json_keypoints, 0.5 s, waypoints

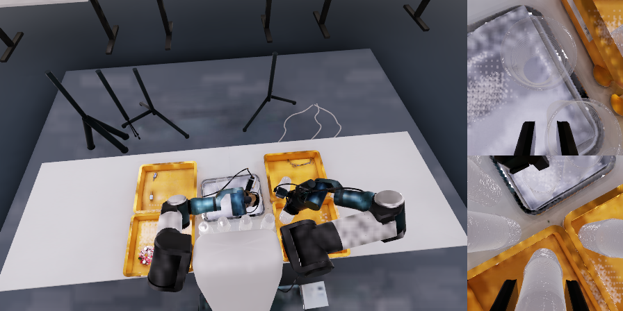R 245 -265 195, 17 30 -94, 87 -50 0, 45. L 336 -93 98, 38 -29 -88, -45 -89 10, 20. Camera -145 6 1334, 52 -2 -85, -9 -100 -2
{"right": {"points": [224.4, -300.3, 307.5, 216.8, -248.4, 194.8, 273.3, -281.1, 194.9]}, "left": {"points": [290.5, -58.0, 202.9, 327.4, -110.4, 99.6, 345.1, -75.2, 95.6]}}

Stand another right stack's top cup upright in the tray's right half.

{"right": {"points": [223.5, -300.8, 328.9, 217.1, -249.5, 216.2, 271.4, -280.8, 216.2]}, "left": {"points": [289.9, -58.5, 224.3, 326.7, -111.3, 121.1, 344.6, -75.6, 117.0]}}
